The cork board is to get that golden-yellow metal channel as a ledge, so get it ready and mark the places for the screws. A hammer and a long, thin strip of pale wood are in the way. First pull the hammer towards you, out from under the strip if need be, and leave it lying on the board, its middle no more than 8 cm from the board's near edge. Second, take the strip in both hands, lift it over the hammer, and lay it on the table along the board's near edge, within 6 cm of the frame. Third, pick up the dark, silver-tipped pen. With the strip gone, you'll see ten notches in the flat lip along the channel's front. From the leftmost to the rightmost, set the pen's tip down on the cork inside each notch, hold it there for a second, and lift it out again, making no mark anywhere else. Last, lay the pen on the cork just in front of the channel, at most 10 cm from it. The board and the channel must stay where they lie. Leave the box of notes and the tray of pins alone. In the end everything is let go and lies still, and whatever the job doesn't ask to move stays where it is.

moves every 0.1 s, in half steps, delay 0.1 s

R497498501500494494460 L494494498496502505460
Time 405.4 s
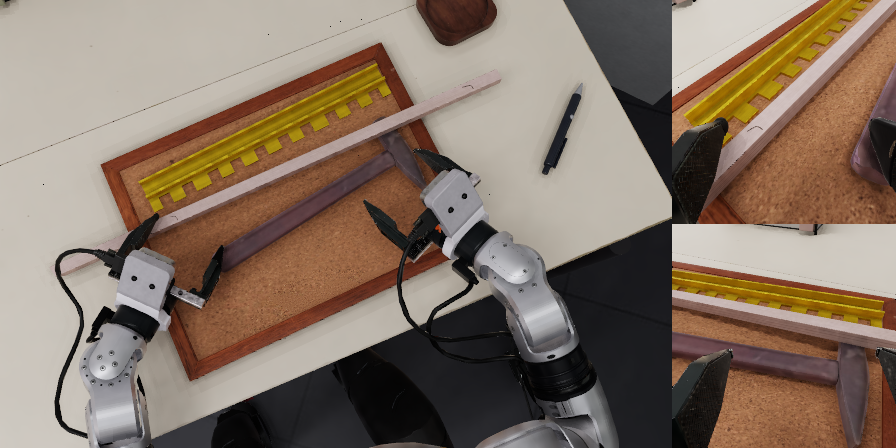C578 R516689307432530567570500571082e564681236 L456697293534531589593506463082e450684206

R497498501499486487460 L489488495493504510460
R495498502499478476472 L481476494488506519472
R493498501497472471491 L479470493484508523492
R491498501495470470500 L475472492479510528500
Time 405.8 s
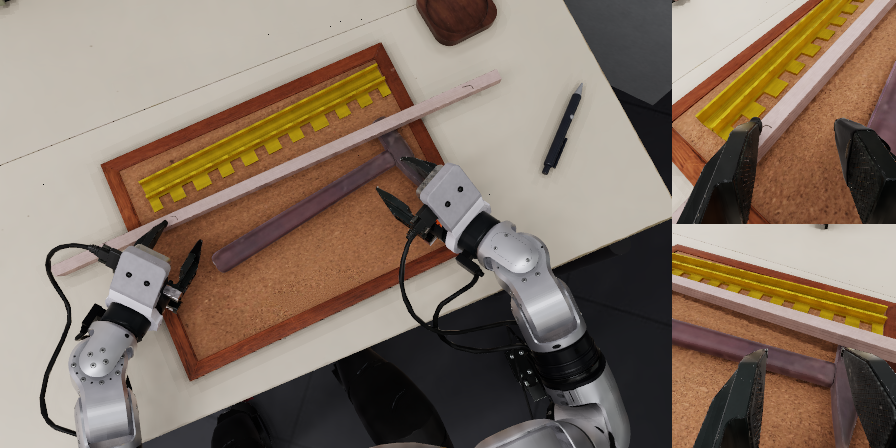C578 R516688307430534562565495576042e566679239 L454696293534536587591509460042e448683207

R493500501495472470500 L472476488479510528500
R495504502495472470500 L471480488479508528500
R495504502496472468500 L470482489479508528500
R498504506498472469500 L465484490479506528500
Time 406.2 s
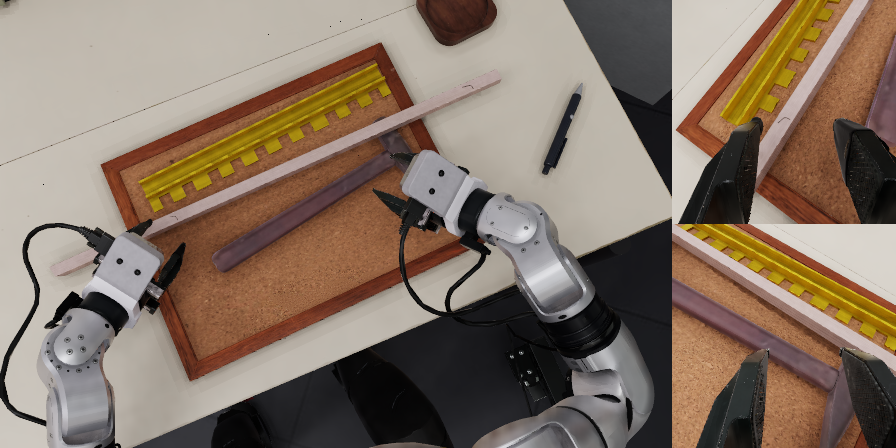C578 R513687307427550546544485588041e570671249 L450690291533553578585519451041e439675211

R500504506499472467500 L463486489479506530500
R500504506499472467500 L463490489479506530500
R500504506499472467500 L462492488480506531500
R500506506499472467500 L459496489481506529500
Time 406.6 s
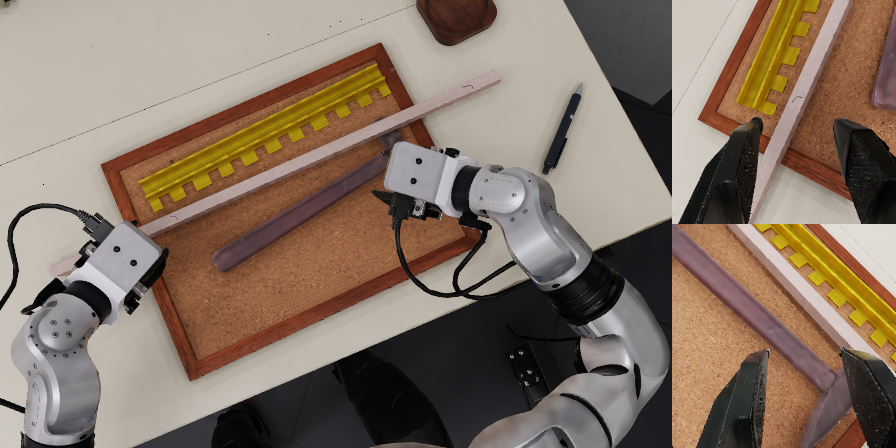C578 R512687307430564531523479595041e570664258 L447688290528567569577527442041e434667215

R502506510501472468500 L456498490481504529500
R502506510501472468500 L458498491481504529500
R504506510501472468500 L458498491481506529500
R504506510501472466500 L457500493480506531500
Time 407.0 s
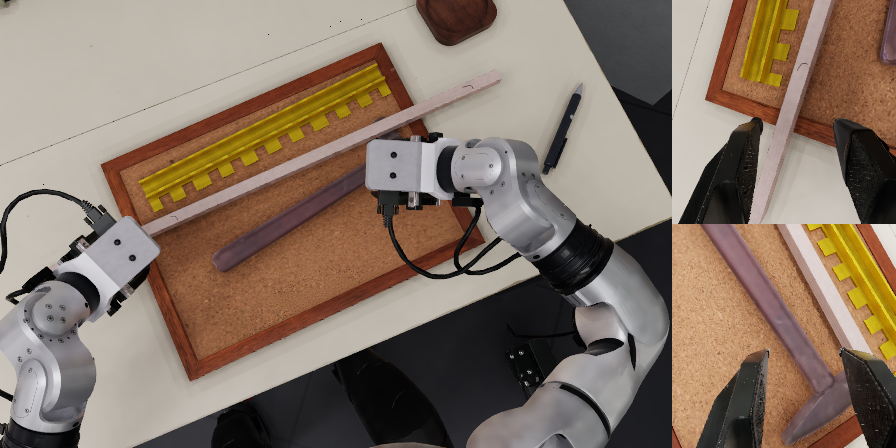C578 R511688307438577517500478597041e566658265 L443688287521579558568531434041e431661217

R504508510500474465500 L456504492482506532500
R504508510501474466500 L456506492482504532500
R503510512501474468500 L454506491482504532500
R503510512501472468500 L455506494484506532500
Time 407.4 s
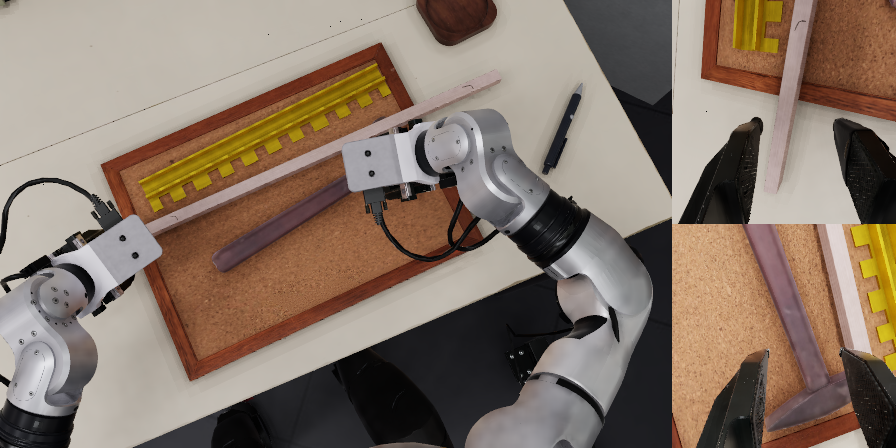C578 R510689308450587508480480596041e562654270 L439690286512587548559533426041e430656220

R503508512502474468500 L454508491485504531500
R505502513503484477500 L463504495491502522500
R506500511501486481500 L466500499493500517500
R503496512503488484500e481474514 L470498500496500516500
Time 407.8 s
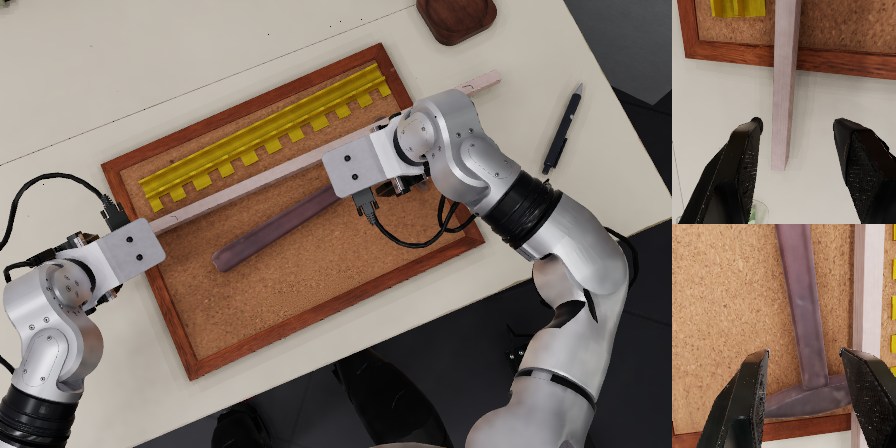C578 R510692308467594499460487591041e555651275 L434694284500593537549532419041e430653222

R499496513504486484500e479470513 L469498502495500517500
R500498511501488487500 L471498501496500516500
R499500508501488487500 L472496504497500516500
R498498510502488486500 L473498502497502516500
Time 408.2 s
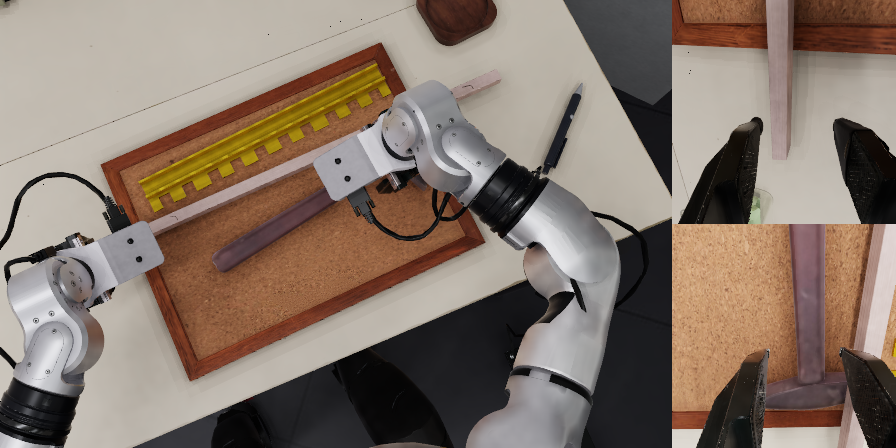C578 R510693309476597497450491586041e552648277 L431696283494594532545531416041e431653223

R499492513504492491500 L478494506499500513500
R501490513 L482490506501498507500
R501488513e499482502 L485486509505496504500
R497486512e499482502 L486486507505496504500
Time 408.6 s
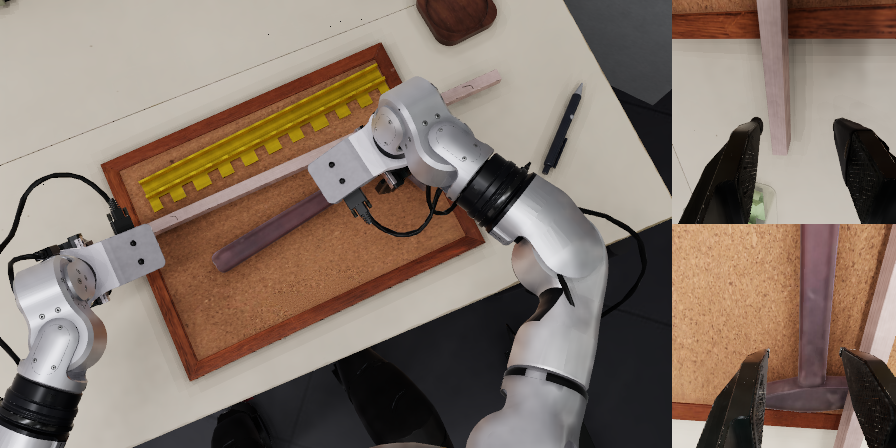C578 R510694309482598495445495583041e549648278 L430697282491595530542531414041e431652224

R496488509 L485484509505496504500
R498492506 L486486507505496504500
R498492506 L489488506503496503500
R498494504 L494492504
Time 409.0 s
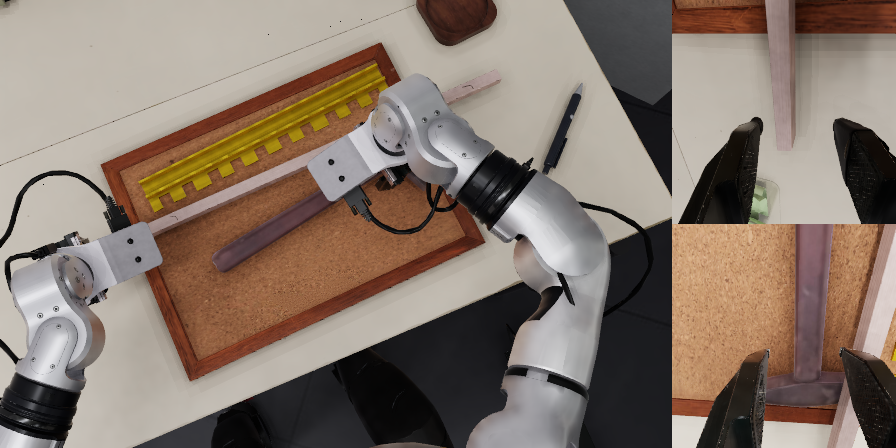C578 R510693310482598496445494583041e549646278 L429696283489595530542532415041e431652224

R499496502 L495494502
hold
hold
hold
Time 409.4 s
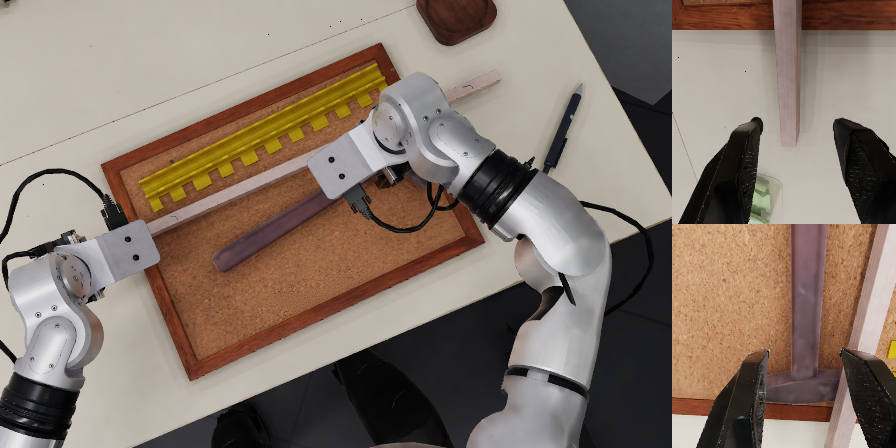C578 R510692310481598496446493584041e549646278 L429696283488594531542533415041e431652224

hold
R493518501 L496518509
R488534502 L494534515
R488534502 L494534515
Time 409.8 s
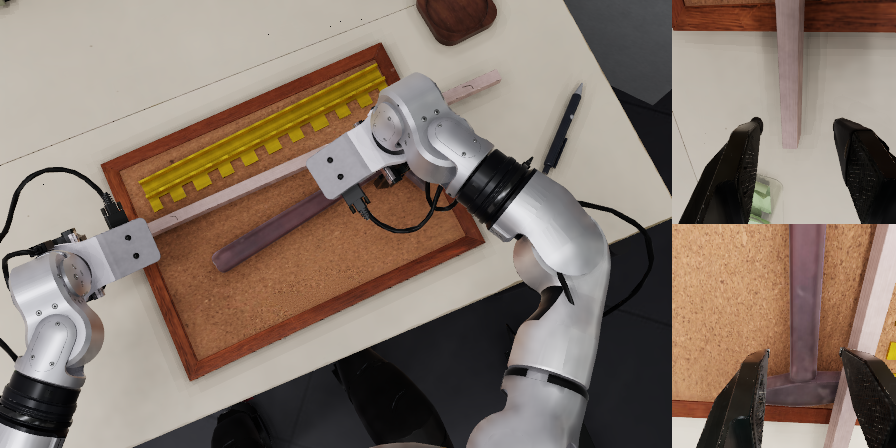C578 R509694310481598497446492584041e549646278 L428697284489594531543533416041e431652224

R497532501 L492534508
R497532501 L495532507
R496532498 L496532505
R498526499 L497528503
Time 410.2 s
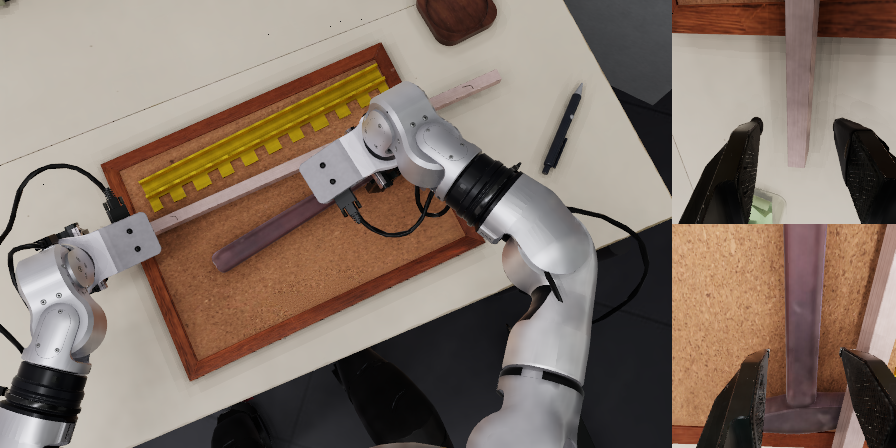C578 R507698310481598496446492584041e547648278 L427701286488594532543534416041e433655226

R500522500e495498502 L498524504
R501522498e495498502 L499524502
R500524496 L499524502
R497522497 L499524502
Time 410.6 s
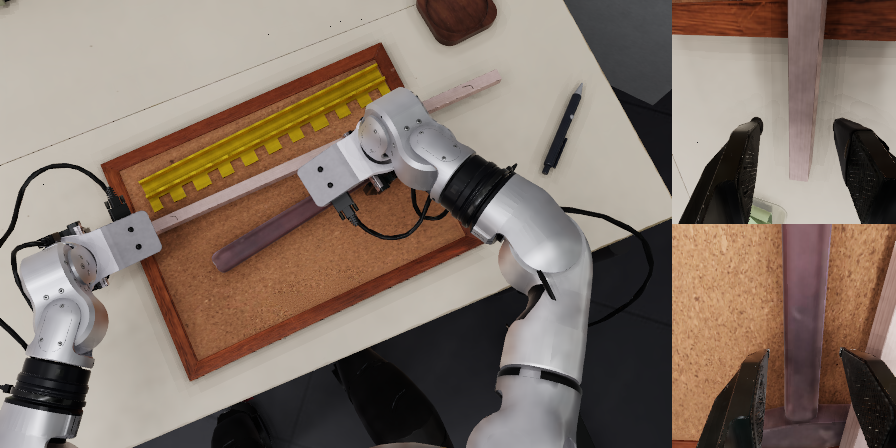C578 R507702311481598497446492584041e546649278 L426705287488594532543534416041e434656227

R497518497 L501520503
R500514496 L499514497
R502510496 L502510496
R502508494 L503508497
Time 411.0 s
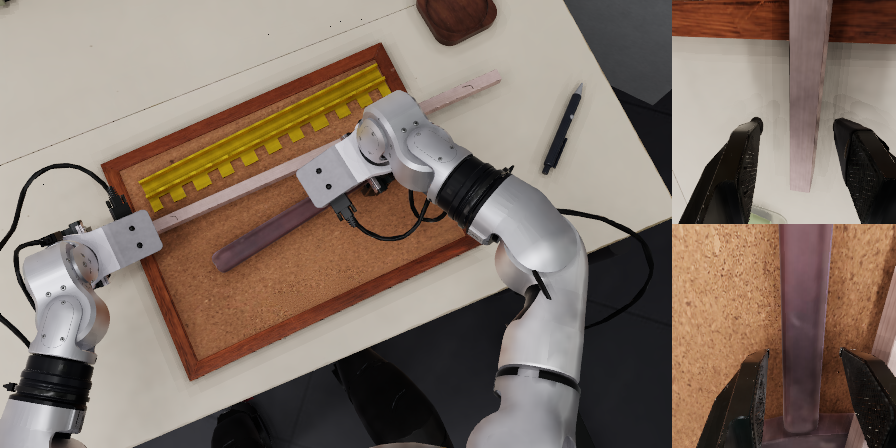C578 R506704311481598497446492584041e545650278 L426706288488594532543534416041e435657228

R502506494 L502508496
R502506494 L502508496
R502506496 L503506499
R501504498
hold
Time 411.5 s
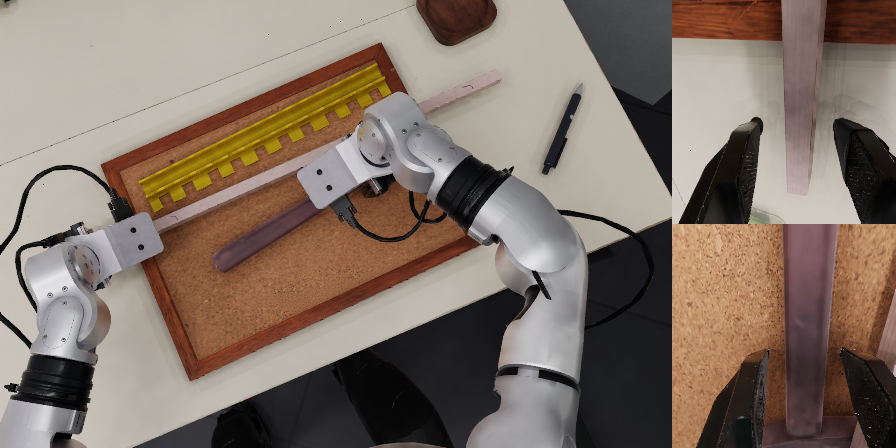C578 R506704310481598497446492584041e545650278 L426707288488594531543533416041e435657228

hold
hold
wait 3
R500500500500500500470 L500500500501502498467
R500500500500500500470 L500500500501502498466
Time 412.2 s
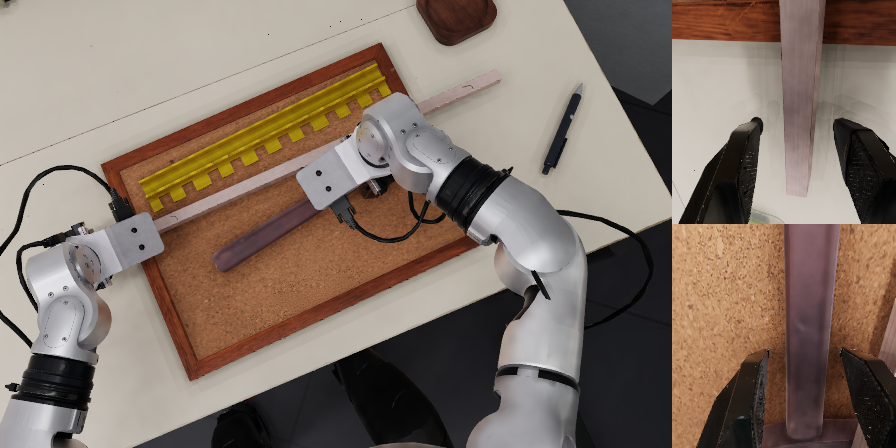C578 R506705310481598497446493584041e545650278 L426708288488594531543533416041e435657228

R500500500500500500483 L501500498501500498480
R501500498500500500487 L497498497500498500490
R500500500500500500487 L498498499500498500490
R502500501500500500487 L500498500500500500490
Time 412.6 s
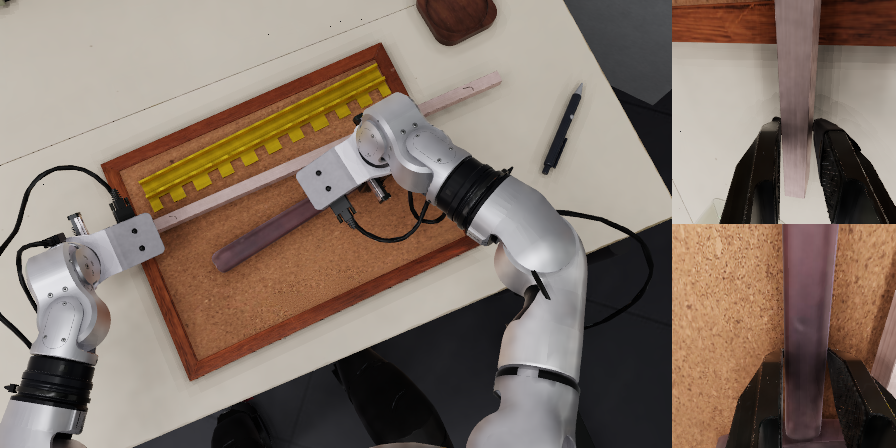C578 R506705310481598497446492584024e545650278 L426708288488594531542533415018e435657228

R509496484
R515492469
R524492447
R517492440
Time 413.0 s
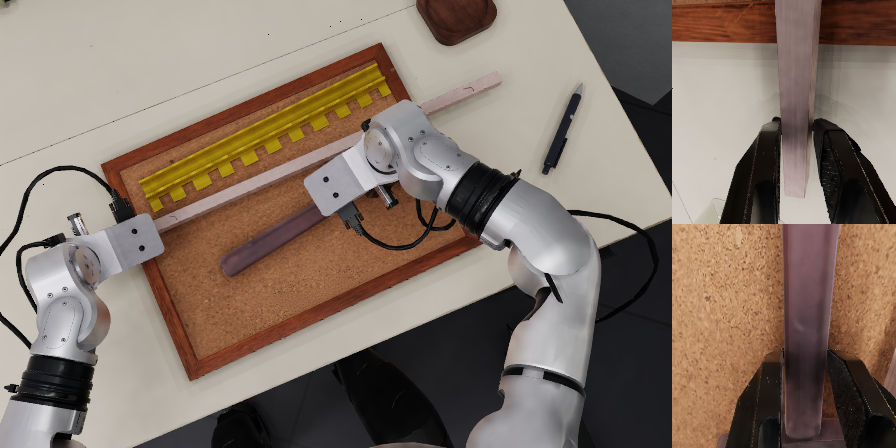C578 R509704308483598498446493584024e549650277 L426708288489594531542533415018e435657228

R505492452
R501492461
R503492467
R507490468
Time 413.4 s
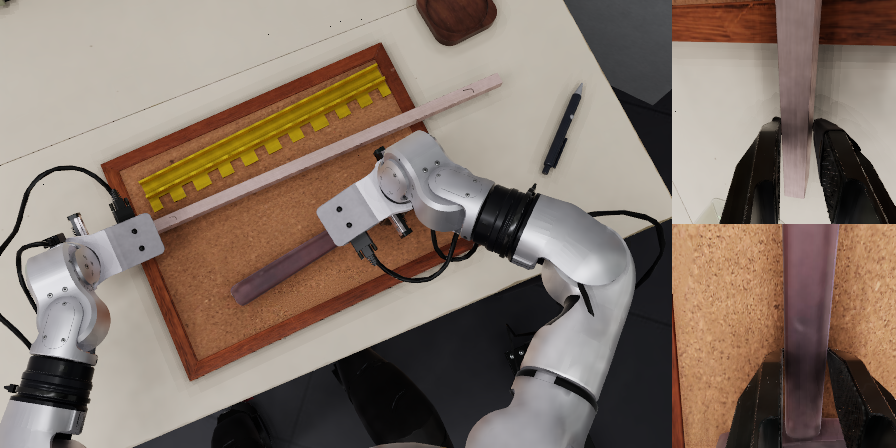C578 R512705300483599496446494584024e555649275 L426708288489594531542533415018e435657228

R501490472
R497492481
R497492486
R498494488
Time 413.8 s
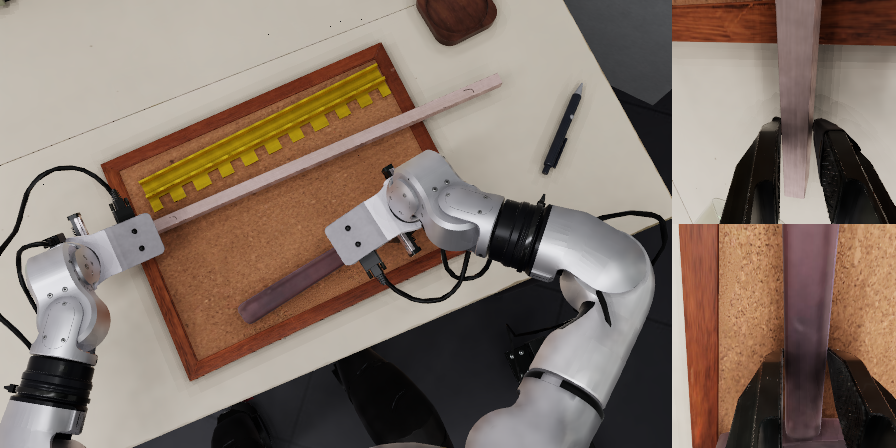C578 R515704294483599496446495584024e559648273 L426708288489594531542533415018e435657228

R501496487
R502498486
R501500483
R499500487
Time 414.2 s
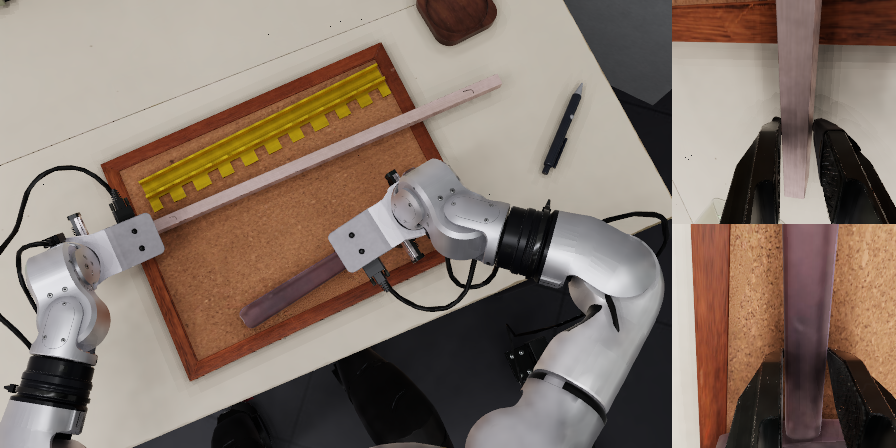C578 R515704293482598498446492584024e561647272 L426707288489594531542533415018e435657228

R499500491
R499500493
R499500493
R499500493
R499500493
R498500495
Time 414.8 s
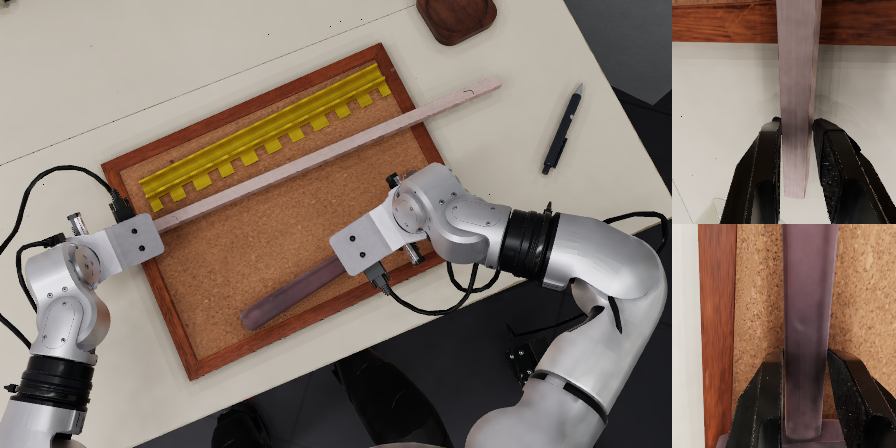C578 R515704292482598498446492584024e561647272 L426707288489594531542533415018e435657228

R500500496
hold
hold
hold
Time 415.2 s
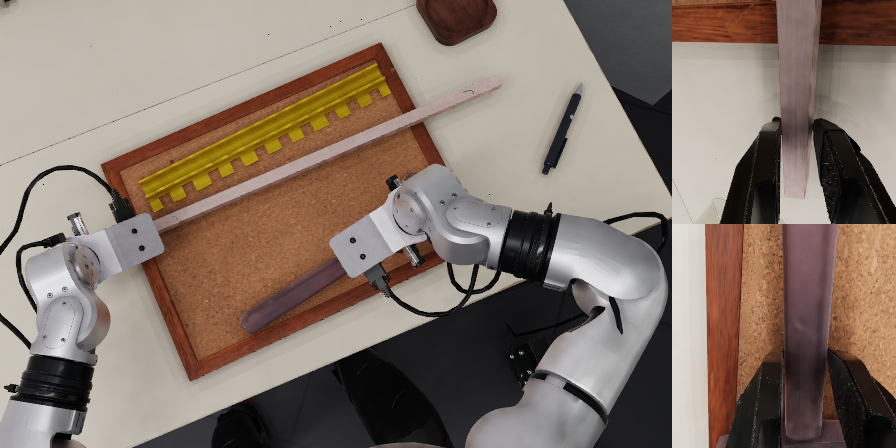C578 R515704292481598497446492584024e561647272 L426707288489594531542533415018e435657228

hold
R500500500500500500517
R499498502500500500517 L501498498
R503480503503500499513 L500500500
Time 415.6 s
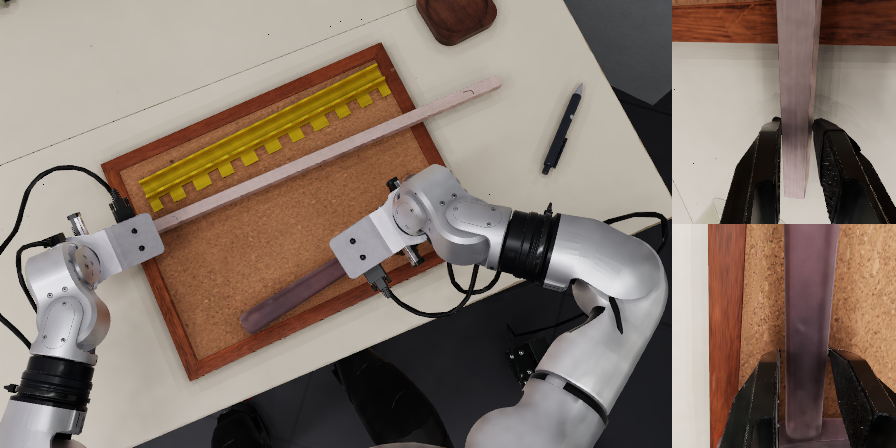C578 R515704291481598496446493584027e561647272 L426707288489594531542533415018e435657228

R507462505 L498502499499500502490
R517450527508504501500
R526450548513508501500 L500502500498500504490
R520462545513506501500
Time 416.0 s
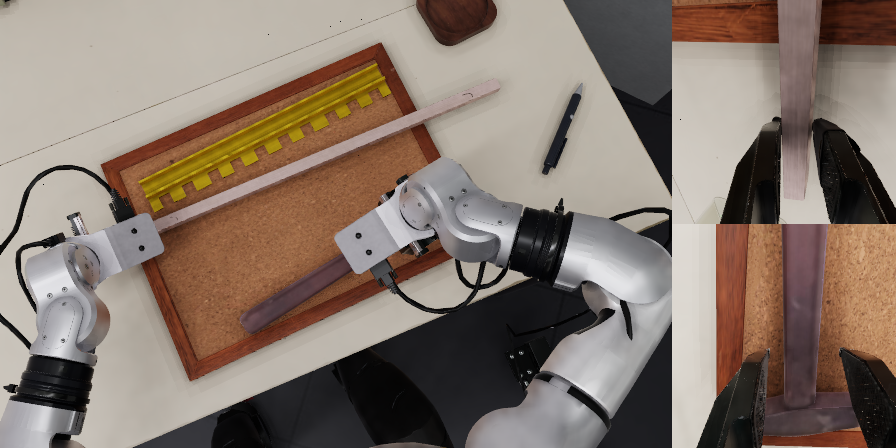C578 R518698293482598498446491584040e563644271 L426707288488594531541533415018e435657228

R522472555516508503500 L500502500498500506490
R528476568521510502500
R533476577523512501500 L501504498498500506490
R534484579523512501500 L501504498
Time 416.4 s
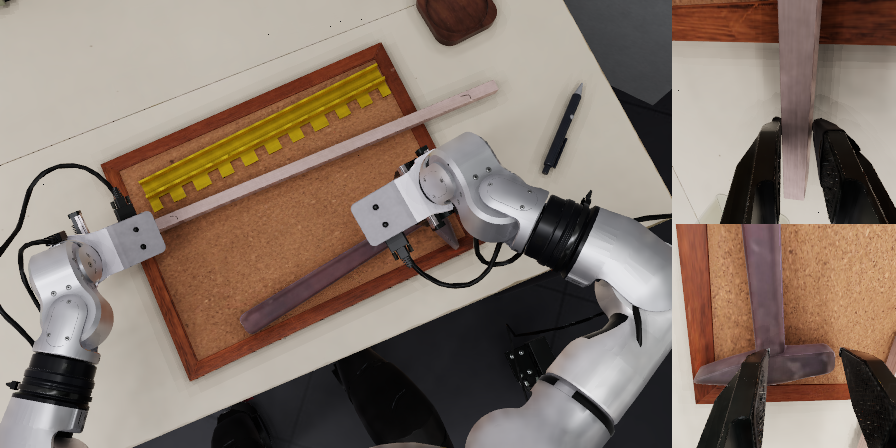C578 R521694300481598506449485585040e565641270 L426707288486594531541534415018e435657228

R536486585525512502500 L501502498496500505490
R537488583524512499500 L502502496
R536496574522512499500 L500502496497500503490
R533502566520510500500
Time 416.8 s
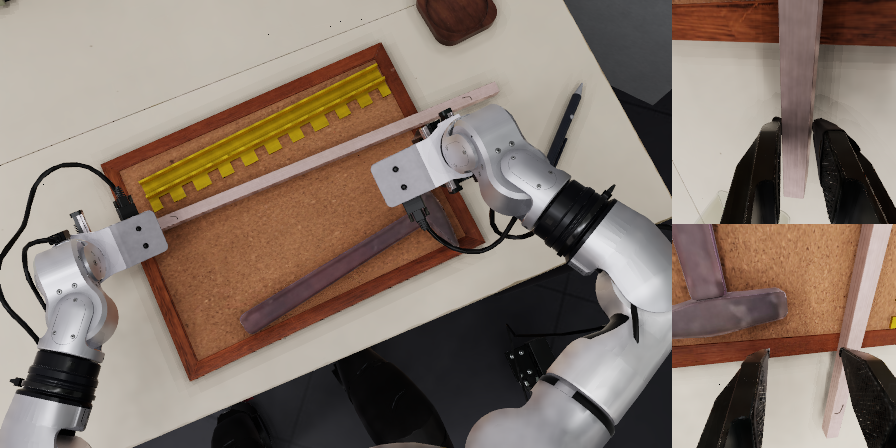C578 R527692314481596520456473585040e565641270 L426707288484594530541534415018e435657229

R530504558517510501500
R527504550515508500500 L501502498497500503490
R520502539512506498500
R519504532510506498500
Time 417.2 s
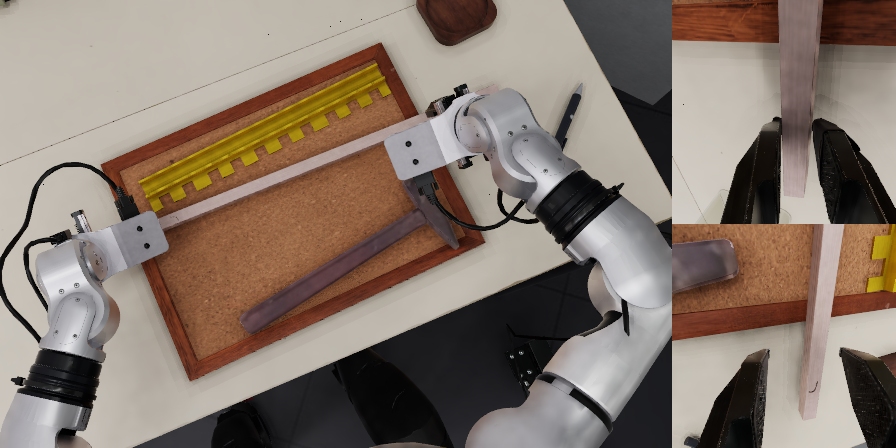C578 R531693323481594530460465585040e564643271 L426707288483594530540534415017e435657229

R517504527507506499500
R516502524509506499500
R515502521507504499500
R515504521507504499500
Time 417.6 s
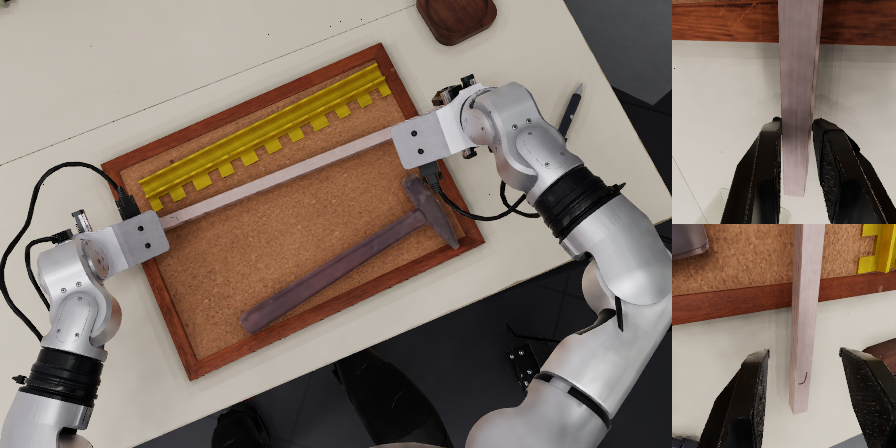C578 R532694327482592534462462584040e563644271 L426707288482594529540534415017e436657229

R515502521507504499500
R514502519505504498500
R510500513
R510500508
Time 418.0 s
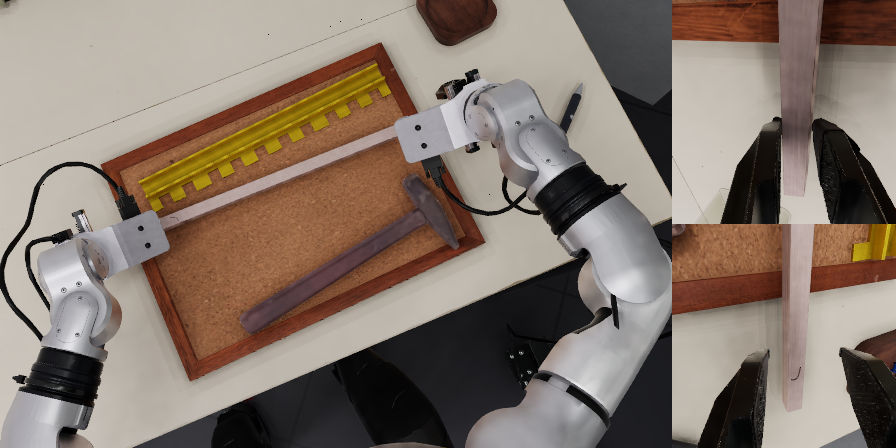C578 R534695329482592536463460584040e562645272 L426707288482594529540534415017e436657229

R506496507
R504496506
R506496507
R506496507
R504496506
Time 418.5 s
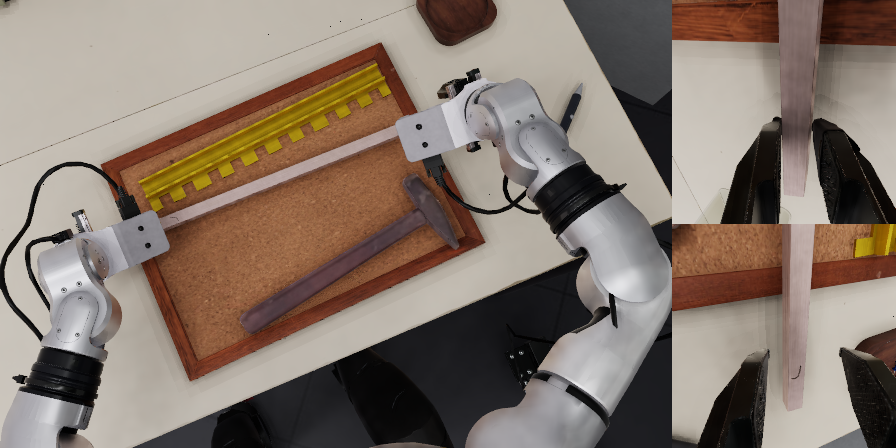C578 R534695330483592536463460584040e562645272 L426707288482594529540534415017e436657229

R501498503
hold
hold
R499516502500502500500
R498530504500504500500
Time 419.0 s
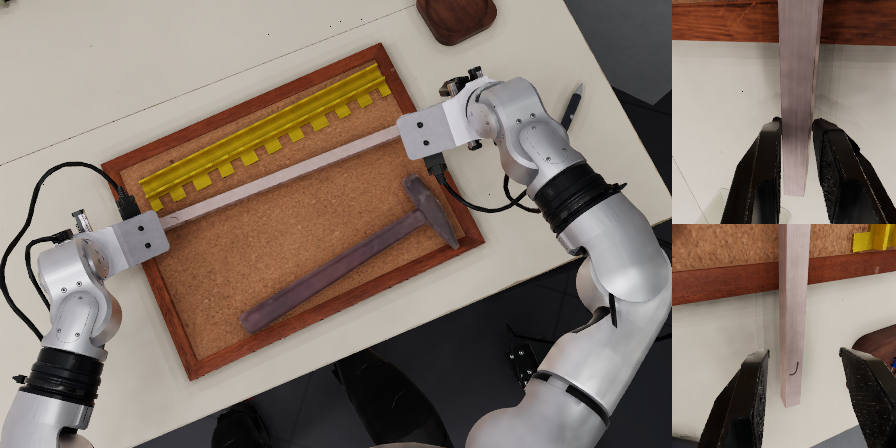C578 R535695330483591537463459584040e562645272 L426707288482594529540534415017e436657229

R501530503
R505528504501506498500
R505524504
R502526505
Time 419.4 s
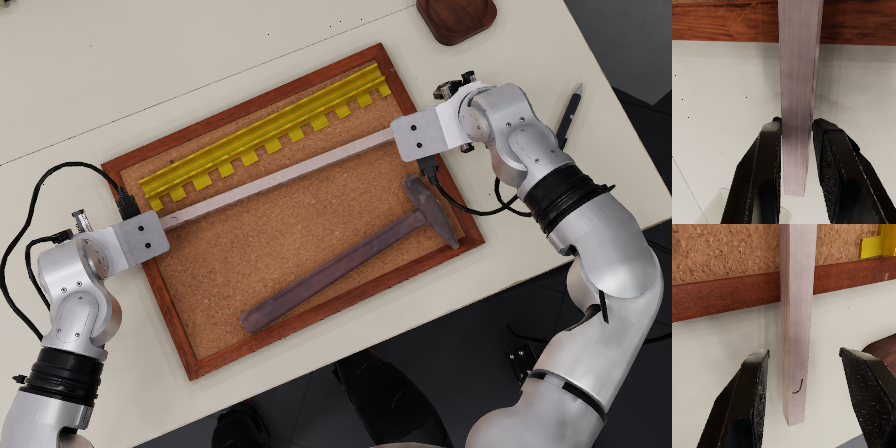C578 R533699331483591538464459584040e560647273 L426707288482594529540534415017e436657229

R505520504
R505520504
R503518503
R501520503
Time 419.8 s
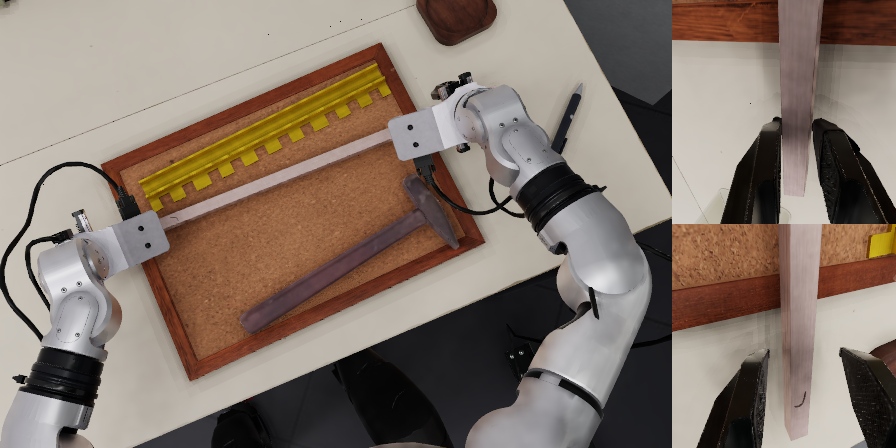C578 R533702332484591539465458584040e558649273 L426707288482594529540534415017e436657229

R505520504
R504514502
R506508500
R505506498
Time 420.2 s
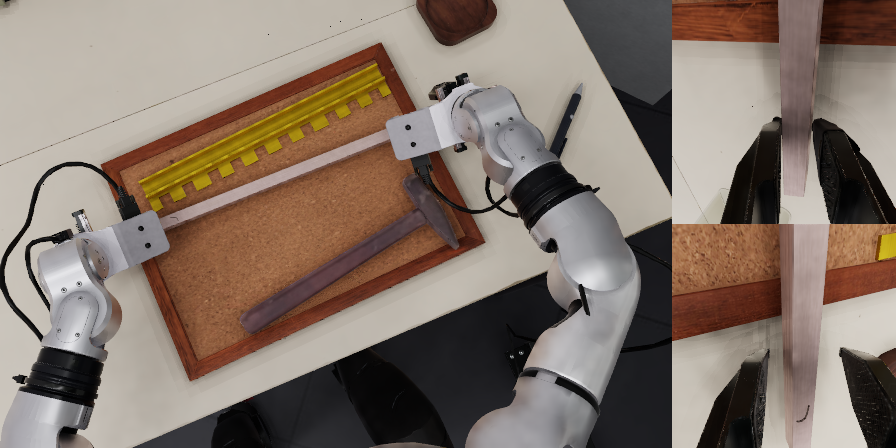C578 R533704333484591538465458584040e557650274 L426707288482594529540534415017e436657229

R505506498
R502504496
R502504496
R502504496
R503504497
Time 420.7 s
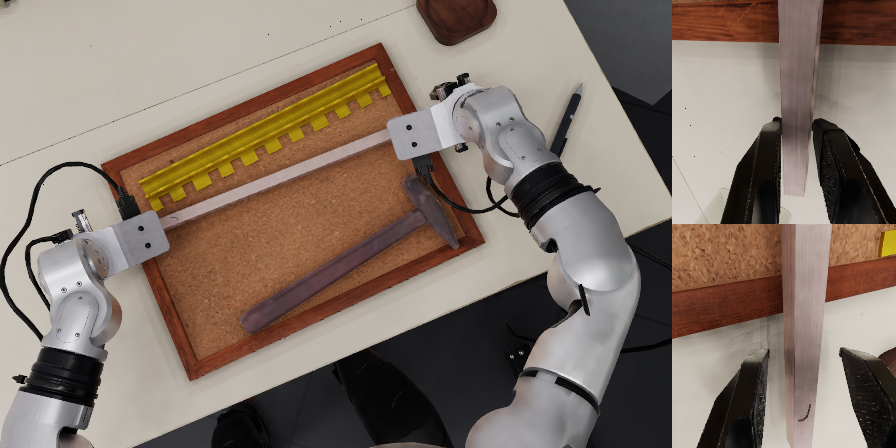C578 R533705333484591538465458584040e557650274 L426707288482594529540534415017e436657229

hold
hold
hold
hold
R500498500500500500467
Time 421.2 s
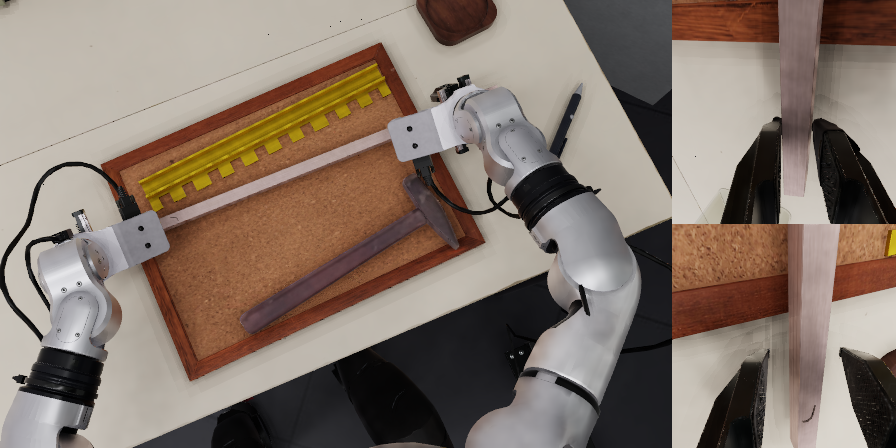C578 R533705333484591538465459584040e557650274 L426707288482594529540534415017e436657229

R500500500500500500467
R500500500500500500481
R500500500500500500490
R500500500500500500490
